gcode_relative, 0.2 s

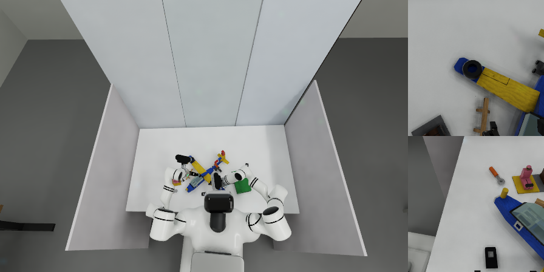R 249 22 98, -5 50 -87, 100 9 -1, 62. L 354 149 115, 28 -22 -93, -30 -94 13, 62. Camera -90 41 1522, 46 2 -89, 0 -100 -2

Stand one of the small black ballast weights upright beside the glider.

T1 G91 G1 X-4.4 Y0.7 Z-1.9 A-0.1 B-0.3 C1.8 S62.0
